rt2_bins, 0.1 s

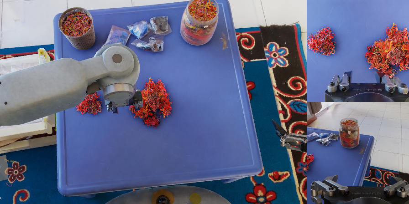R 302 -334 191, 78 22 -58, 26 -97 -1, 104. L 381 73 86, 0 0 -100, 4 -100 0, 48. Camera 117 26 994, 29 -3 -96, -11 -99 0

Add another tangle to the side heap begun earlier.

0 128 128 128 128 128 128 0 122 119 131 128 129 125 130
